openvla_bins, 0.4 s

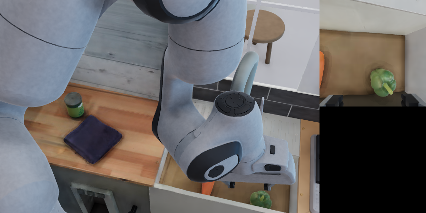R 203 177 906, 25 65 72, 95 -1 -32, 67. Camera 949, 0 -64 -77

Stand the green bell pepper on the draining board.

136 130 128 123 135 118 225
